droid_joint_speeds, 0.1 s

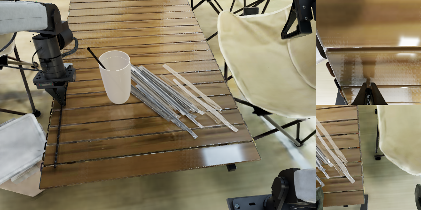R joints -13 76 97 -85 -7 -11, 270 -353 298, 45 1 -89, 0 -100 -2, 98. L joints -13 133 104 -81 5 -14, 351 217 17, -35 -2 -94, 5 -100 0, 5. Camera -81 2 551, 59 -10 -80, -10 -99 5

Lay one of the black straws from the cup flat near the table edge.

[0.00, 0.00, 0.00, 0.00, 0.00, 0.00, 0.00, 0.00, 0.00, 0.00, 0.00, 0.00, 0.00, 0.96]
